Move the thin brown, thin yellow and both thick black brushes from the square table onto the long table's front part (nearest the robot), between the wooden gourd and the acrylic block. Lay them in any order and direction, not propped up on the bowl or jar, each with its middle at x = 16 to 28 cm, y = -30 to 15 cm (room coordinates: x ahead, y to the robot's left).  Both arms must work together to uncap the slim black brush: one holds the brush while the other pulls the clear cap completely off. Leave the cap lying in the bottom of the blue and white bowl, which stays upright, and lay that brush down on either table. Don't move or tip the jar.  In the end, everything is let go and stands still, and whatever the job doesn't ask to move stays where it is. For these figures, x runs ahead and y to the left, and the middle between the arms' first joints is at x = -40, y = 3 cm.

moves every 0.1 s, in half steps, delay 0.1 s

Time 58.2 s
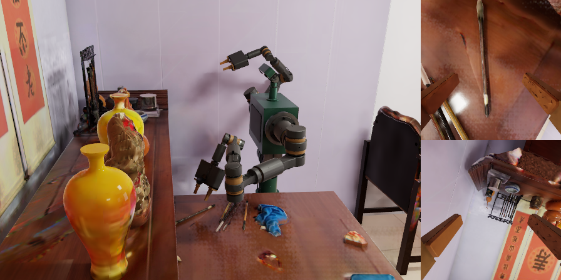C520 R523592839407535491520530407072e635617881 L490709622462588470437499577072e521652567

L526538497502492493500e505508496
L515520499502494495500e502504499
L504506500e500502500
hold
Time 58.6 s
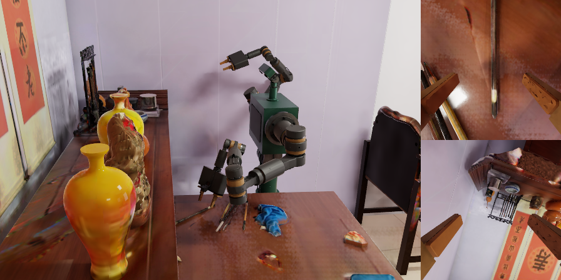C520 R523592839407535491520530407072e635617881 L494714621467589470433500574072e522653566

hold
hold
hold
L497510503498500501467
L496522506498500501467
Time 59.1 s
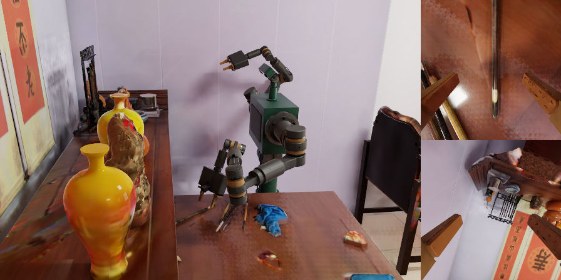C520 R523592839407535491520530407072e635617881 L493715622467589469433501574063e522654566

L498526505500498500476
L498526505500498500488
L499522503
L501518502
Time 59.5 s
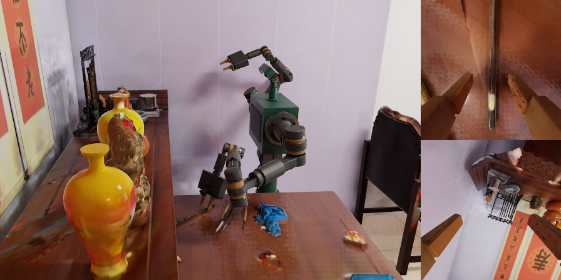C520 R523592839407535491520530407072e635617881 L493720622467589469433501574039e521657568

L500514500
L500510500
L500504500500500500461
L500500500500500500461
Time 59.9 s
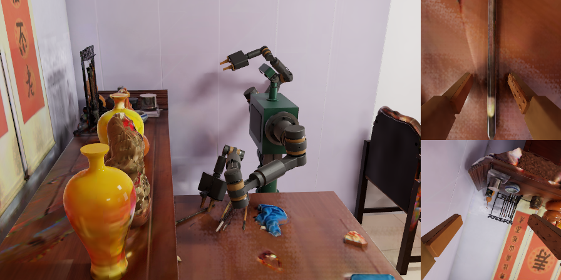C520 R523592839407535491520530407072e635617881 L493722623467589469433501574030e521658568

L500500500500500500471
L498500501500500500482
L498500501500500500490
L500500500500500500491
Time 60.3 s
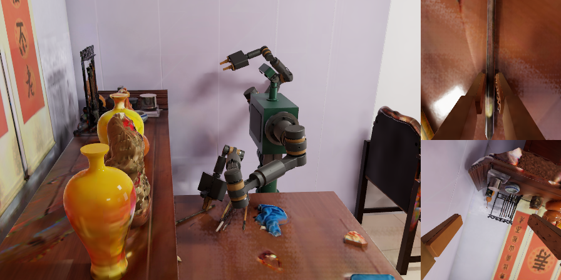C520 R523592839407535491520530407072e635617881 L493722623467589469432501574010e521658568

L500500500500500500491
L511490502
L523480504
L536468506505502496491
L545456507511504490491
L545444507517508483491
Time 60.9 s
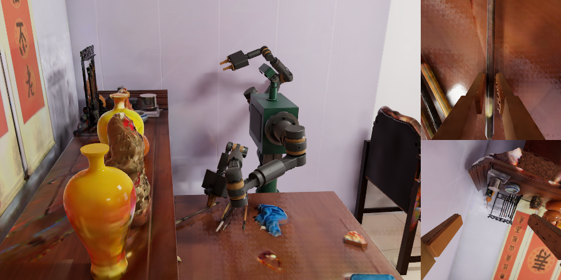C520 R523592839407535491520530407072e635617881 L501716624471592472433501574010e523655566

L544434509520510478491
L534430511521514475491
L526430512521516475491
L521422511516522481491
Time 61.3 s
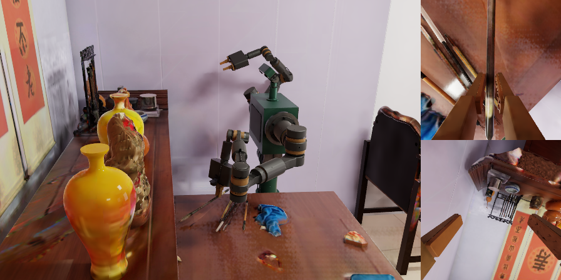C520 R523592839407535491520530407072e635617881 L510703626488599489442502581005e526646560

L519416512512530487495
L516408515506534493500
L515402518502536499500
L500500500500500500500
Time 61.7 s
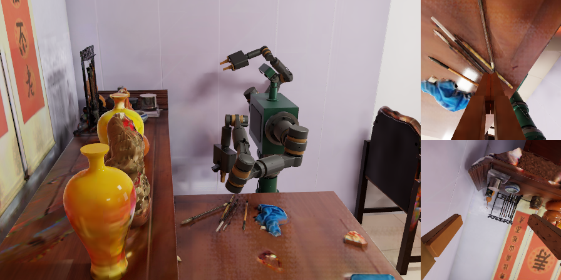C520 R523592839407535491520530407072e635617881 L514684629493600497464501593000e528638558

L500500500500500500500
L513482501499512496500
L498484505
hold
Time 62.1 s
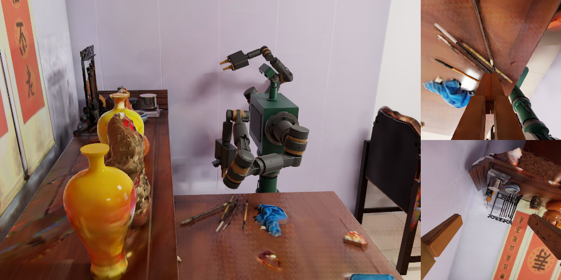C520 R523592839407535491520530407072e635617881 L514684629493600497465501594000e527635559

hold
L500498500500500500530
L500498500500500500530
L500500500500500500525
L500500500500500500513
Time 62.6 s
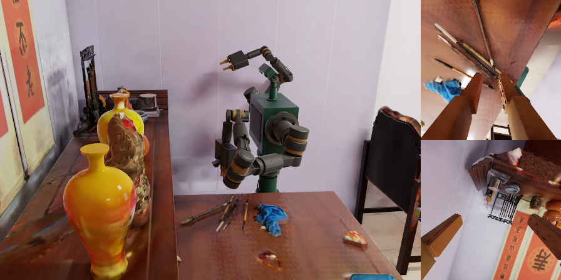C520 R523592839407535491520530407072e635617881 L514684629493600497465501594029e527635559

hold
hold
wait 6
L495506498499498503500e502502499
L484518491496492506500e502502499
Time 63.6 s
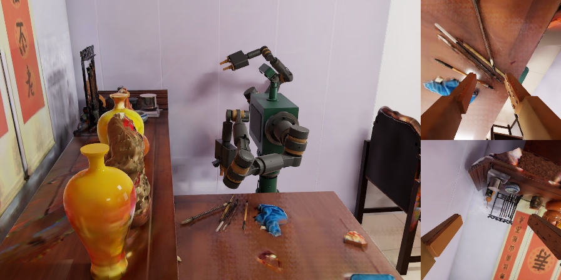C520 R523592839407535491520530407072e635617881 L514684629493600496464501593031e527635559

L470534483491484510500e502502499
L461548474488480513500e502502499
L456558467485480518500e503502497
L455564463486480520500e503504497
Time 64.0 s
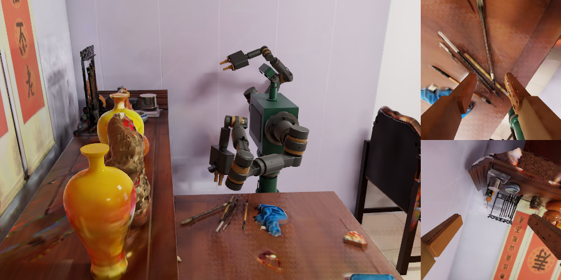C520 R523592839407535491520530407072e635617881 L505693624483598486451504587031e527636558

L459564464486482520500e503506497
L465562464486484520500e501506497
L476558468489490517500e501508497
L484554474493494515500e504508494
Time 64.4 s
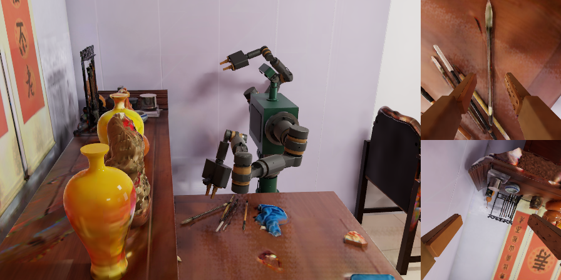C520 R523592839407535491520530407072e635617881 L497706617470592475441503581031e528637558

L491544480496496512500e503506497
L495532487496498508500e501506497
L497520492e500504500
L501508497e500502500
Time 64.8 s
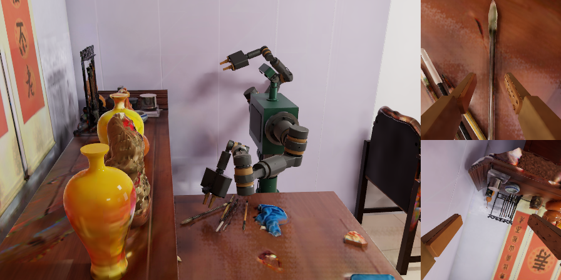C520 R523592839407535491520530407072e635617881 L495713614465589472439501580031e528638557

hold
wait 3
L498512501501500502509
L498522501501500502509
L501528502
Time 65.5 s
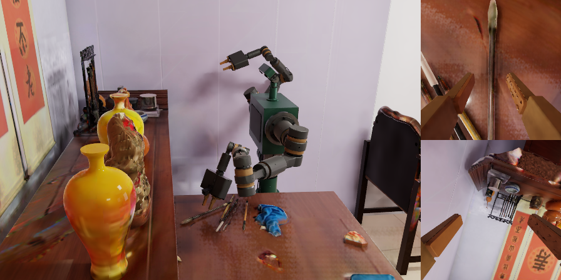C520 R523592839407535491520530407072e635617881 L495715614464589472439500580040e528640557

L499526503499502498500
L501524502
L500520500
L500514500
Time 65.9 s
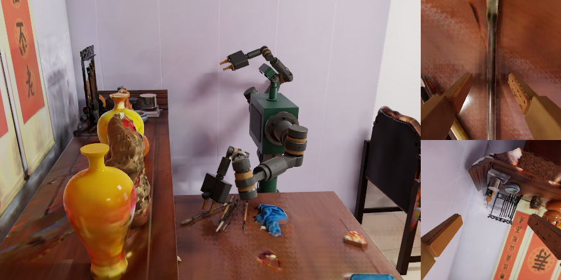C520 R523592839407535491520530407072e635617881 L495720614464589473440500580040e528643558

L502508499
L500504500500500500461
L500502500500500500461
L500500500500500500470
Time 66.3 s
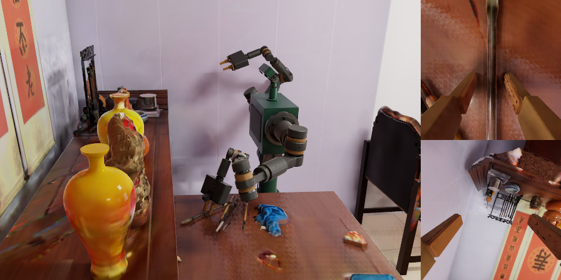C520 R523592839407535491520530407072e635617881 L495721614464589473440501580019e528644558

L500500500500500500481
L500500500500500500488
L500500500500500500488
L500500500500500500488
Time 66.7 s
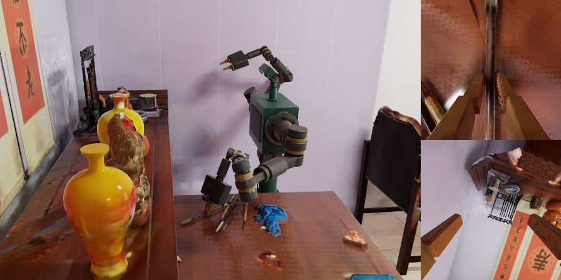C520 R523592839407535491520530407072e635617881 L495721614464589473440501580013e528643558

L501484504
L502468506
L498446518501508502490
L498432529501516502490
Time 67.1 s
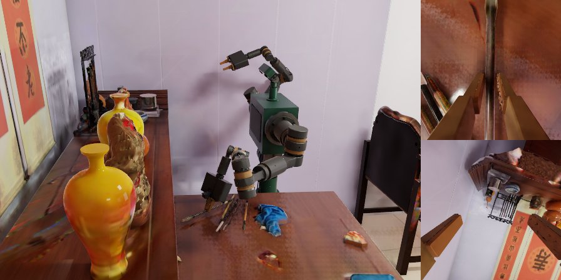C520 R523592839407535491520530407072e635617881 L495715616464590473441501581013e527639559

L498414541501528502490
L497402550499536503490
L499398554499538503490
L498398558501538502490
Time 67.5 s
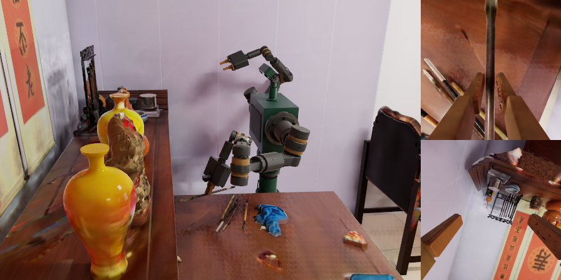C520 R523592839407535491520530407072e635617881 L496697626459589482463501593013e526626561

L497400561501538502490
L497402561501538502490e504442518
L499404562501538502490e505448519
L501406566501538502490
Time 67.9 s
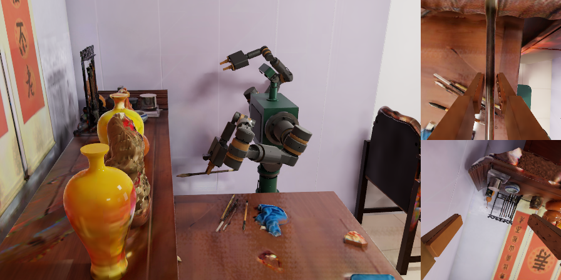C520 R523592839407535491520530407072e635617881 L496677639456590495491501600013e527613565

L501422555501532502490
L499436545501524502490
L500466523501512502490
L500490506
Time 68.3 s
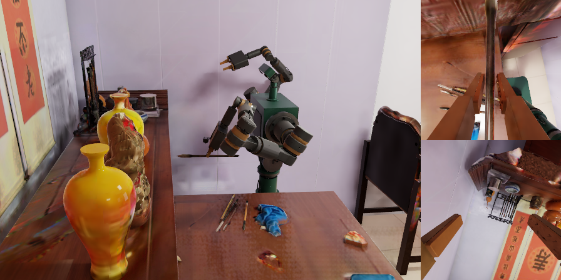C520 R523592839407535491520530407072e635617881 L496663648455589504509500600013e528606568

hold
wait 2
L495498504e499500503
L483492513500504500490e493500509
L469482526502506499490e485502518
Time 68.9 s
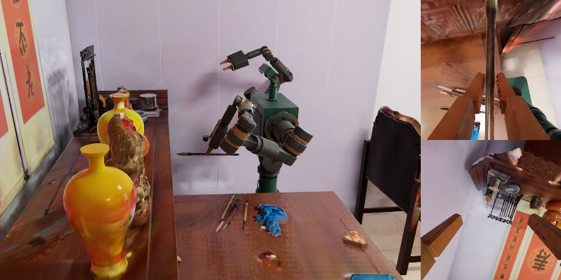C520 R523592839407535491520530407072e635617881 L495663649455589504510500599013e527605570

L455476540503508501490e478504527
L442470551503512501490e471504536
L432466557503514501490e467506544
L423464563503514501490e464508552
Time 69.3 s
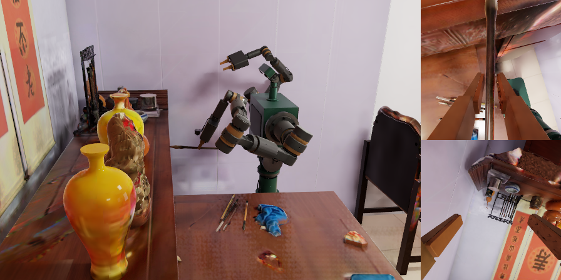C520 R523592839407535491520530407072e635617881 L483656659454589510519499598013e522606577

L418466566503514501490e462512559
L412468569503516501490e462514565
L410472567503516501490e462518570
L408478564503514501490e463522573
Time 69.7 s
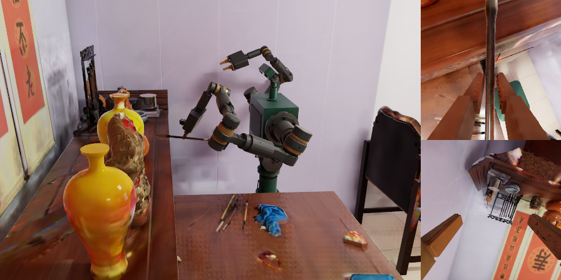C520 R523592839407535491520530407072e635617881 L464649673455588517530497595013e514609589

L411488560500514500490e466524576
L416496555500514500490e471524577
L421504551499514498490e475526575
L426512542497512499490e480528573
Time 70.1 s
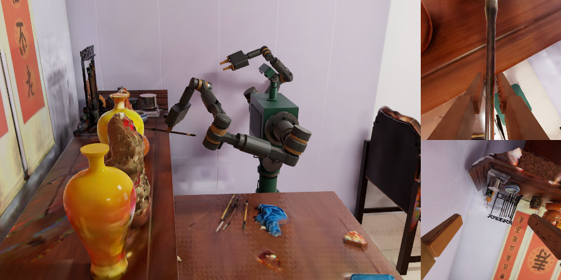C520 R523592839407535491520530407072e635617881 L445647684457588521540498592013e508614604

L437520536497510499490e483528568
L445526529497510497490e489526562
L453528524497510497490e491524557
L465526519497506499490e494522547
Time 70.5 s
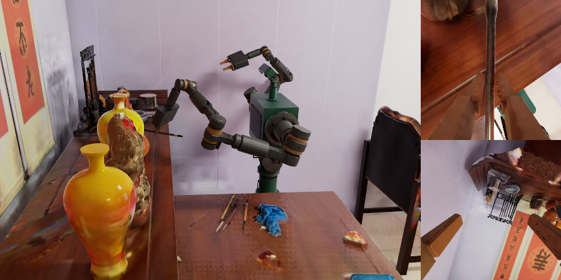C520 R523592839407535491520530407072e635617881 L432651690459588523547499588013e505619617

L473524514497504499490e497518537
L480520509497504499490e498514529
L489514506e500508517
L497506503e500502506
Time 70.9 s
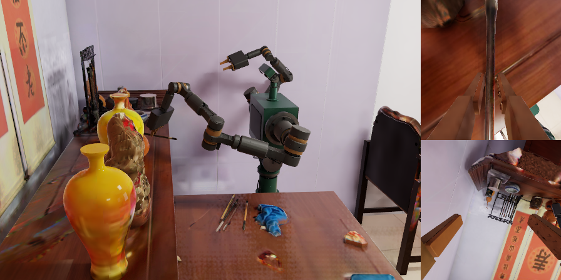C520 R523592839407535491520530407072e635617881 L428655692460589522549500587013e504622624

hold
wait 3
L500510500
L500522500
L503524501
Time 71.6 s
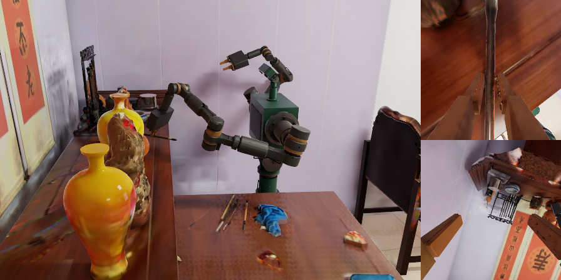C520 R523592839407535491520530407072e635617881 L428657692460589522550500587013e504623624

L502522499
L500514500
L500510500
L500504500499502498514
